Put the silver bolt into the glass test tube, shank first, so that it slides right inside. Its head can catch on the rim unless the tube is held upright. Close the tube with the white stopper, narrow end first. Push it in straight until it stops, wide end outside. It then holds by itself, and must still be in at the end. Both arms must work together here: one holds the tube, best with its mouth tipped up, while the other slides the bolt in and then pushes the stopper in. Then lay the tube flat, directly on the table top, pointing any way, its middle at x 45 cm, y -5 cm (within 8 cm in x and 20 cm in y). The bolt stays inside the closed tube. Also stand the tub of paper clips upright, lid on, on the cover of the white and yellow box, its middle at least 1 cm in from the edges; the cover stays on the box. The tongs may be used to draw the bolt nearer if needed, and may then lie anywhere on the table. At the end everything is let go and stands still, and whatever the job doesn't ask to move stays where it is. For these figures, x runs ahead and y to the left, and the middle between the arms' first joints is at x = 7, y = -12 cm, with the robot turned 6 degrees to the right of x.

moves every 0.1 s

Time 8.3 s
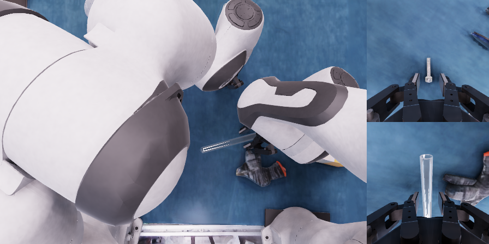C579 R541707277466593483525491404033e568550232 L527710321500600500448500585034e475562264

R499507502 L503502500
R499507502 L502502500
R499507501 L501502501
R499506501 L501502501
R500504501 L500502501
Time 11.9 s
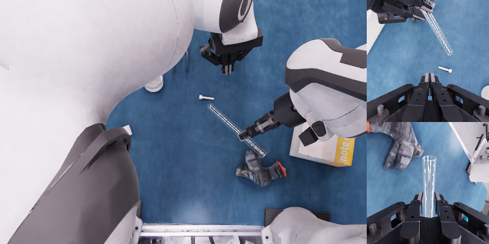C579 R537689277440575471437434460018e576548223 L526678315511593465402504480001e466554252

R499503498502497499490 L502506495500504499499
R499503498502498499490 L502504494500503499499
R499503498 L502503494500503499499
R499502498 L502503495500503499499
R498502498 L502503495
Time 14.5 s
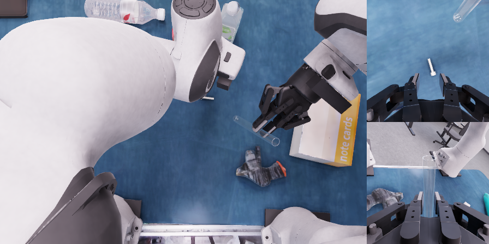C579 R543669277439550438420460545018e576550234 L514695309512599492467497406034e464551245

R523480511451509474490 L488516491506464504500
R523481511461505479490 L493514494503480502500
R519488509475502486490 L497508498502491502500
R516493507484500491490 L500505501501495501500
R513497504490499494490 L501504502500497501500
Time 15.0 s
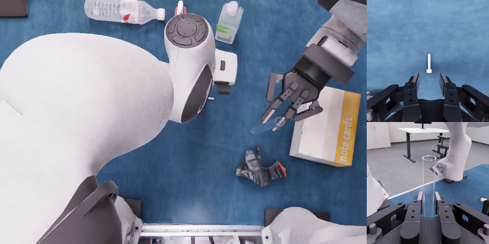C579 R546663279442537427420493560018e575554245 L511698307512599499489500401034e464551244

R511499502493499495490 L501504501
R511499502494499496490 L501504501
R511499501494499497490 L501504501
R509500502496499498490 L501503501
R506501502497499499490 L501503501
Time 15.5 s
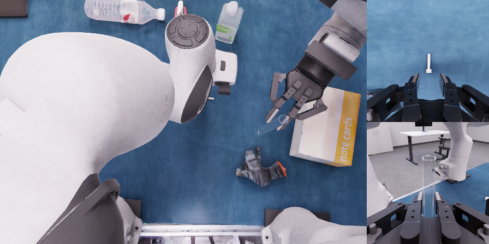C579 R548663280444535425420499560018e575554247 L511699307511599499490500400034e464551245

R503502502 L502501502
L502500502
L502499502
L501499502
R499498499
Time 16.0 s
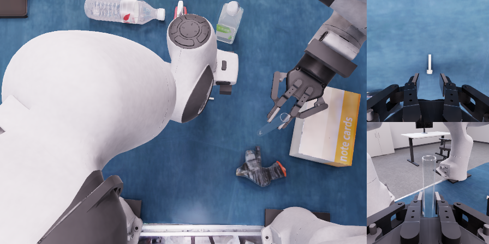C579 R549663280444534424419500559018e574555249 L511699307511599499491500400034e465551245

R499498499
R499499499
R499499499
R499499499
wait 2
L500506499
L501512499
L502520499
L504526500
L505526500
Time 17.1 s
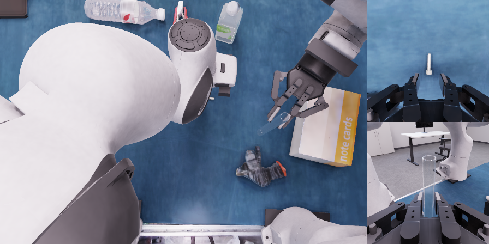C579 R549663280444535424419500559018e574555249 L511703307510600498491499400034e467552248

R499500498 L506524500
R499501498 L506518501
R499501498 L506513502
L505507502
L505503502
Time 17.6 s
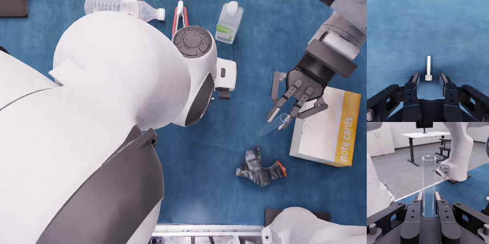C579 R549663280444534424419500559018e574555248 L511710307509600498491499400034e470556254

L504501501
L504500501
L503500501
L503500501
L502500500
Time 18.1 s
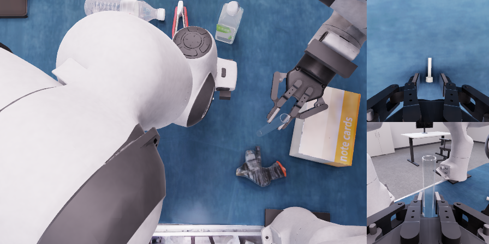C579 R549663280444534424419500559018e574555248 L512710307510599498491499400034e471556254

hold
hold
hold
hold
hold
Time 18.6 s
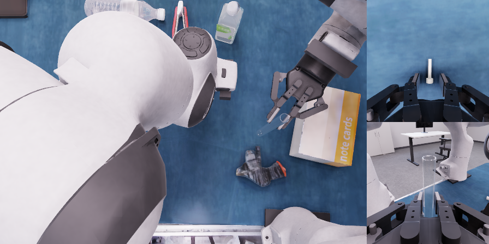C579 R549663280444535424419500559018e574555248 L512710307511599499490500400034e471556254

hold
hold
hold
hold
L500500499500501500466
L500500499500501500466
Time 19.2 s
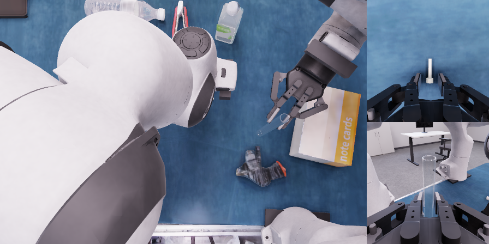C579 R549663280444535424419500559018e574555248 L513710307511599499490500400025e471556255

L499500500500501500470
L499500500500500500480
L499500500500500500488
L499500500500500500488
L499488499500500500488
L499477499
L502451498497493498490
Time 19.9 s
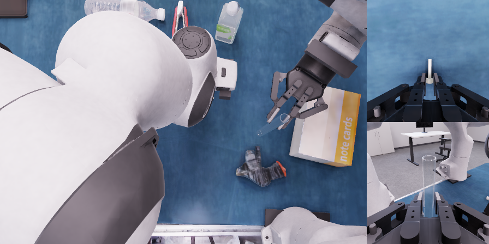C579 R549663280444535424419500559018e574555248 L513709307511599499490500401012e469555252

L504427495494487496490
L509410491487474492490
L513401488482464489490
L517401484476457488490
L518406482472454488490
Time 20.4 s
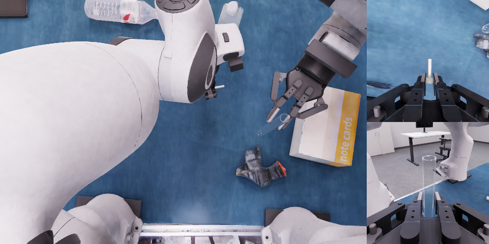C579 R549663280444535424419500559018e574555248 L517681305524596486524480405012e458548234

L521411480468453491490
L523415479465454492490
L525418478462455495490
L527419478460457497490
L528420476457459499490
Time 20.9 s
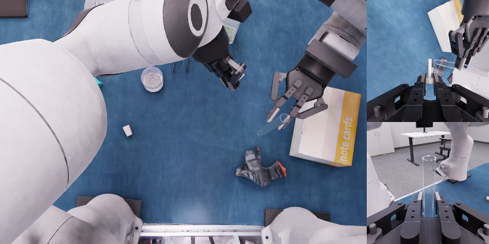C579 R549663280444535424419500559018e574555248 L526653298547582467565443449012e451546223

L528421476454460501490
L528425474451462503490
L527428474449464505490
L526435473445467507490
L526440473443470509490
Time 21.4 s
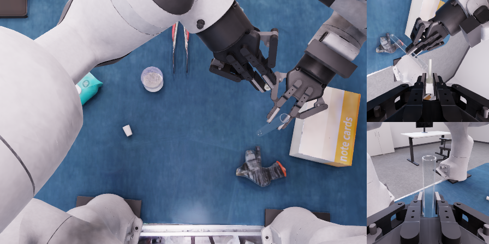C579 R549663280444535424419500559018e574555248 L538629290565558451574437523012e449546221

L523452474440474511490
L522463476437477513490
L519487479440482513490
L517509481442487513490
L511529486457493509490
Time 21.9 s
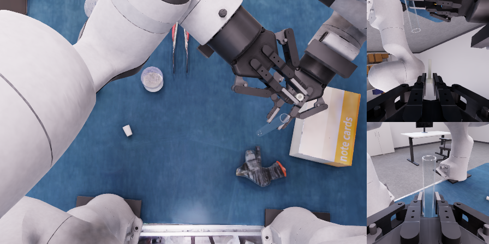C579 R549663280444535424419500559018e574555248 L546622282575528440565482574012e451547226

L507539490471497506490
L504533494483499503490
L502523495490501501490
L502508496495501500490
L502499496
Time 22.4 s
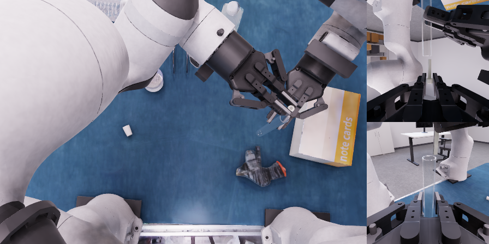C579 R549663280444535424419500559018e574555248 L547635281576520438563499577012e456548237

L502494496
L501492496
L501493496
L501493496
L500493497
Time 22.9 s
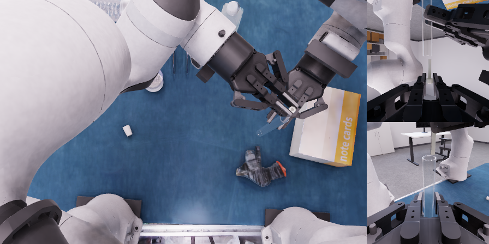C579 R549663280444535424419500559018e574555248 L547635280576520437564499577012e456548237

L500493498
L499495500
L499496500
hold
hold
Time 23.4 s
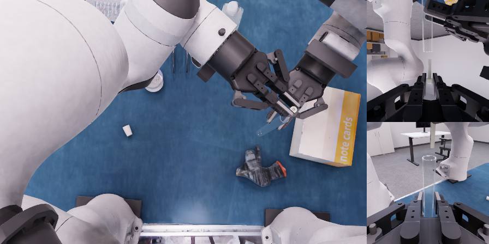C579 R549663280444535424419500559018e574555248 L547634280575519437564499577012e456548236

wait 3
L500502498
L500503497
L500506497
L500510497
L500516497
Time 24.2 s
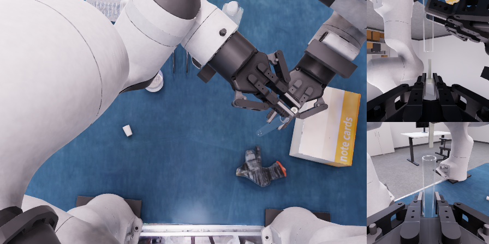C579 R549663280444535424419500559018e574555248 L548633280575519437564500577012e456548236

L500521497
L500524498
L501526500
L501525501
L501522501
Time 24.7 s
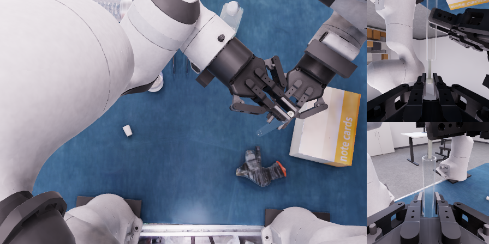C579 R549663280444535424419500559018e574555248 L547638279575518436564502576012e457548239

L501518501
L502515501
L502513501
L502512501
L502511501
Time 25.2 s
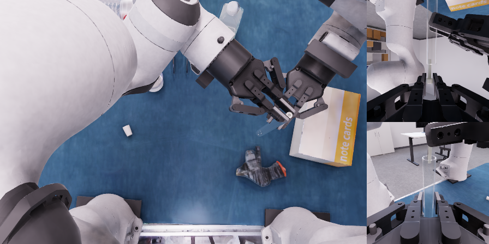C579 R549663280444535424419500559018e574555248 L547639279575518436565502576012e458549240

L501511502
L501510501
L501507500
L501504500
hold
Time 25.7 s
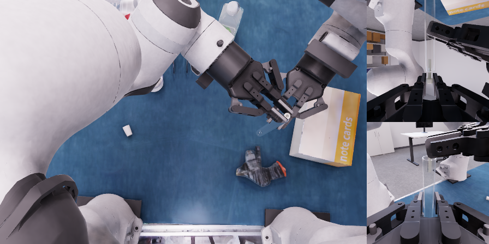C579 R549663280444535424419500559018e574555248 L547642279575519437565500576012e458549241

hold
L500498501
L500498501
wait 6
L500498500500500500522
L500498500500500500522
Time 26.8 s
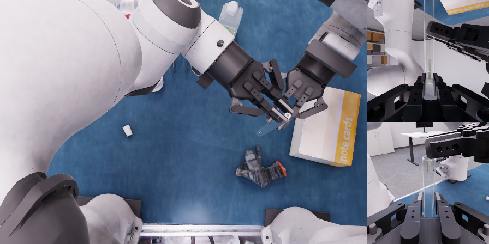C579 R549663280444535424419500559018e574555248 L548642279575519437564500577018e458549241

L500498500500500500521
L500498500500500500512
L495489503
L491481507
L483481509508502497500
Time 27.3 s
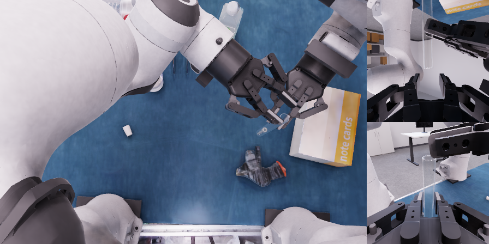C579 R549663280444535425419500559018e574555248 L547640281576519438563498577034e458549240

L476483510516505494500
L467497508532512488506
L460509506544517483506
L456521505551522480500
L455528504554525479500
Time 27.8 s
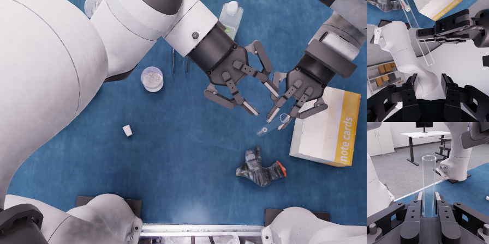C579 R549663280444535425419500559018e574555248 L536640285572534439569455556040e454547235

L452534503553528479500
L449537501553530479500
L445540500551533480500
L442541499549535481500
L440541499547537482500
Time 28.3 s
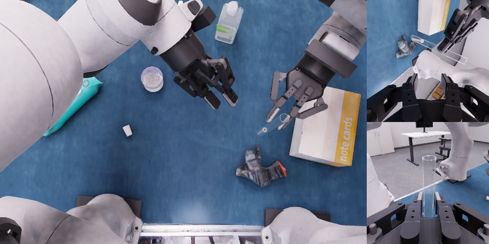C579 R549663280444535425419500559018e574555248 L519654288561556443560421487040e451547231

L439541499545539483500
L437541499543541484500
L437541498542543484500
L436540497539545485500
L437540497538547486500
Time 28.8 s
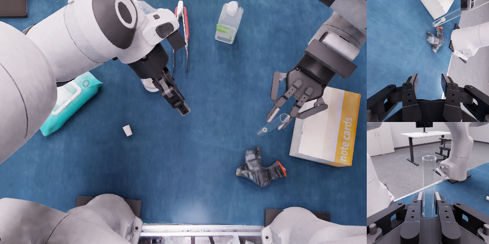C579 R549663280444535425419500559018e574555248 L497669290547574452521438424040e449547229

L437539496536549488500
L438538496534551489500
L440537495532554490500
L442535495531555491500
L445534495528558493500
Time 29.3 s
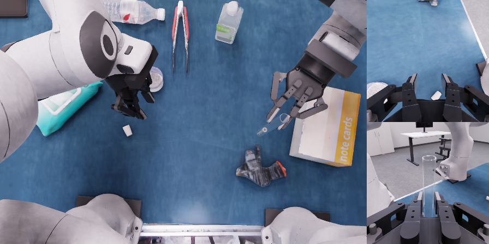C579 R549663280444535425419500559018e574555248 L475683292529588463459477412040e447547227

L447533494527559494500
L451534493523557496500
L454535492520555497500
L468533489513539498500
L480531488506525499500
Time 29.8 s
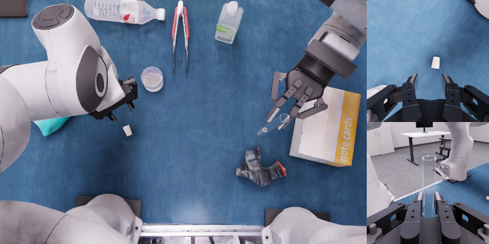C579 R549663280444535425419500559018e574555248 L460694291514596476414500449040e445547227

L489523490502514500500
L493516493500508501500
L495511496499505502500
L496508497499504501500
L497507496499504501500
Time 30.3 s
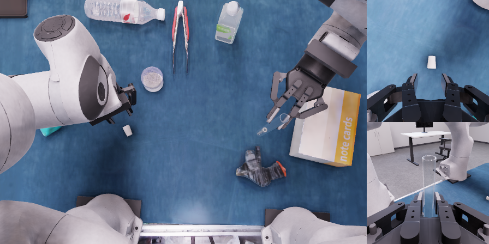C579 R549663280444535425419500559018e574555248 L459697290513596477411501455040e446547229

L497507496498503501500
L497506496498503501500
L497505497
L498503499
hold
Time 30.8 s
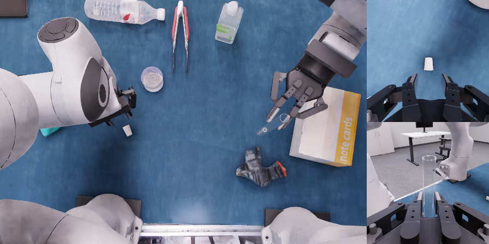C579 R549663280444535425419500559018e574555248 L458699289511596475409500458040e446547231

L500499502
L500498502
L500498502
L500498502
L500498502
hold
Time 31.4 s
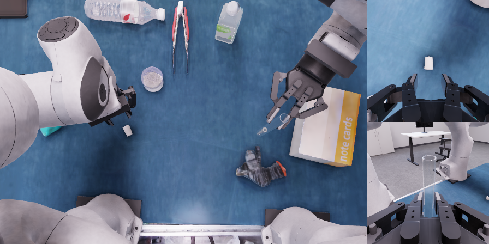C579 R549663280444535425419500559018e574555248 L458699289511596475409500458040e446547232

hold
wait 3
L501505497
L502511495
L503520493
L505528492
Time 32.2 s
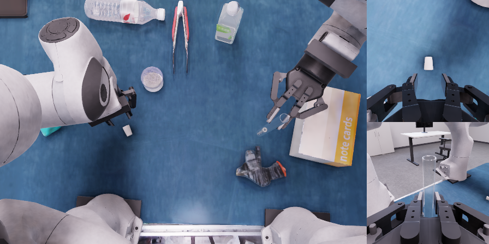C579 R549663280444535425419500559018e574555248 L458700289511596475409500459040e447547234

L505529492
L504528492
L502522494
L502517495
L502512497
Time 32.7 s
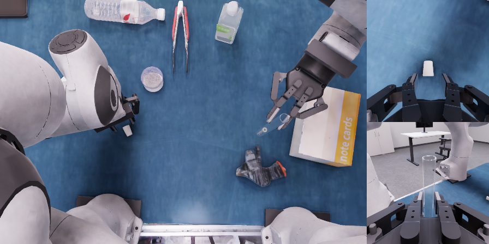C579 R549663280444535425419500559018e574555248 L459708287511596474409499459040e451549242

L502508499
L503505500
L503504500
L503503500
L503503500
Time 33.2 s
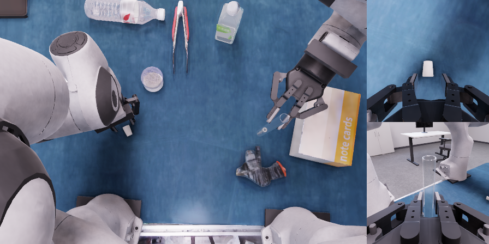C579 R549663280444535425419500559018e574555248 L459709287512596474409500458040e451549243

L503503499
L502503498
L501502498
L500501498
hold
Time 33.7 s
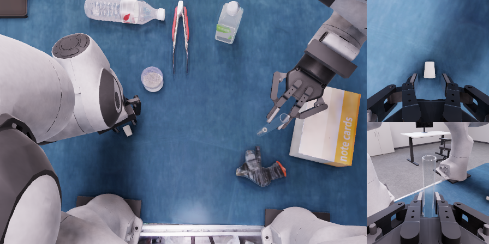C579 R549663280444535424419500559018e574555248 L459709287511596475409500458040e452549244

hold
hold
hold
L500499500501500500460
L500499500501500500460
L500499500500500500464
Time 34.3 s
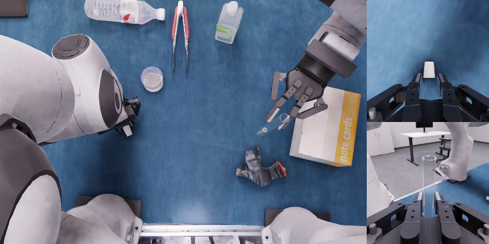C579 R549663280444535424419500559018e574555248 L459710287511596475409500458022e452549244

L500498500500500500474
L500498500500500500482
L500498500500500500482
L501488500500500500482
L501477500
L510459502497487500490
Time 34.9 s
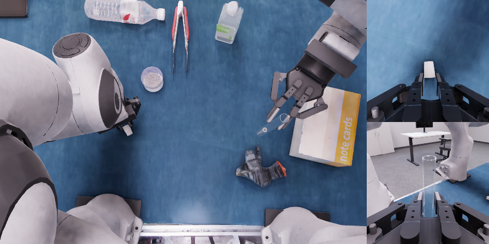C579 R549663280444535424419500559018e574555248 L459709287511596475409500459018e452549243

L518443503493473500490
L527435506488458501490
L533432509485448503490
L538434509481443505490
L542437507478441505490
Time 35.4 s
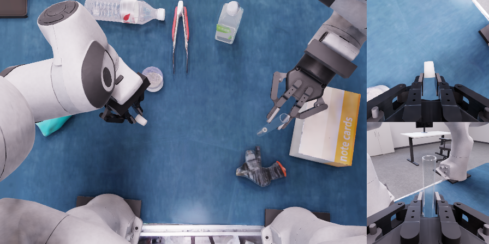C579 R549663280444535424419500559018e574555248 L471687289524592469443488418018e445547224

L546439505474442506490
L547440505472443507490
L549440504470445508490
L550439504468446509490
L552439502466448510490
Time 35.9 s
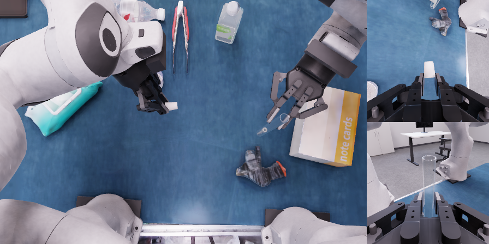C579 R549663280444535424419500559018e574555248 L491667290542583463509455411018e445547216

L552439501465450510490
L553440499463452511490
L553441497461453512490
L553443495459455513490
L553444494457456513490
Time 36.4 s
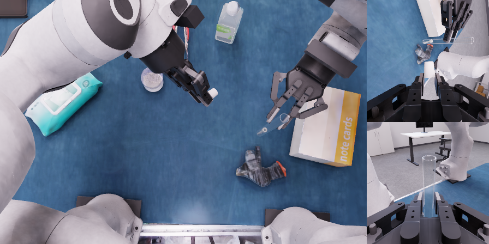C579 R549663280444535424419500559018e574555248 L512646289557570457558429460018e446547213

L553447493455457514490
L552450492453458514490
L551454490450460515490
L549458488447461516490
L547466487444463517490
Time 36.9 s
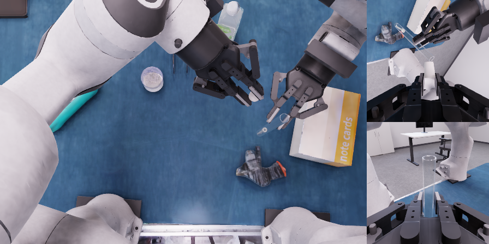C579 R549663280444535424419500559018e574555248 L532630285570554454571440537018e448547212

L545472487443465517490
L541486486444470516490
L538498486447474515490
L527518489459482511490
L518532493471488508490
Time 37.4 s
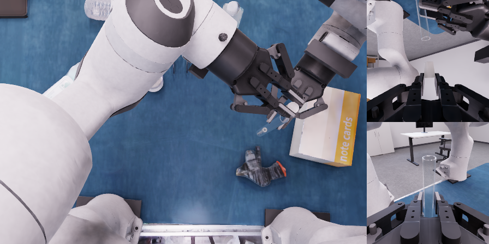C579 R549663280444535424419500559018e574555248 L546627279579538452556489582018e450547214

L510534499483493505490
L506530502490496503490
L504518504494498502490
L504509504497499501490
L504503504
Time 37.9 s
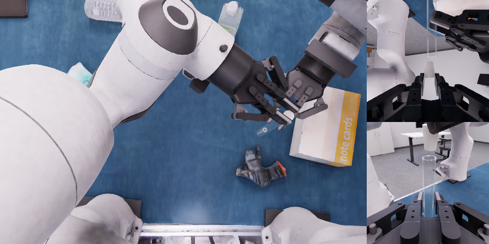C579 R549663280444535424419500559018e574555248 L547636278580535451552500585018e452547220

L504501504
L504500504
L504500504
L504500503
L503500503
L503500503
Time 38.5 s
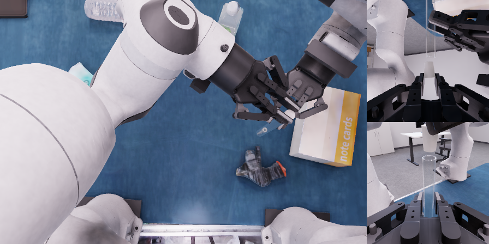C579 R549663280444535424419500559018e574555248 L548636278580535452552500586018e452547220

L502500502
hold
hold
hold
hold
